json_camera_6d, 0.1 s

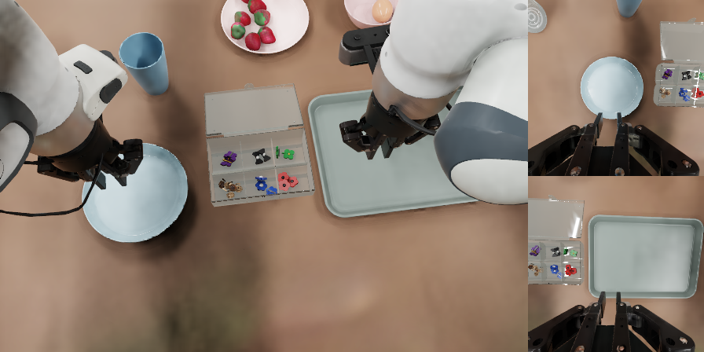R 172 -40 652, 5 35 94, 99 -15 1, 20. L -223 3 633, 1 36 93, 99 -14 4, 27. Camera 750, -1 -36 -93
{"right": {"position": [0.172, -0.040, 0.652], "rotation": [-0.145, -0.924, 0.352, 0.988, -0.153, 0.007], "gripper": 0.020}, "left": {"position": [-0.223, 0.003, 0.633], "rotation": [-0.145, -0.922, 0.358, 0.989, -0.140, 0.041], "gripper": 0.027}}

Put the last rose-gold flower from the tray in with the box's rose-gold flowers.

{"right": {"position": [0.182, -0.034, 0.644], "rotation": [-0.145, -0.921, 0.362, 0.989, -0.140, 0.041], "gripper": 0.021}, "left": {"position": [-0.223, 0.003, 0.633], "rotation": [-0.145, -0.923, 0.357, 0.989, -0.139, 0.041], "gripper": 0.027}}
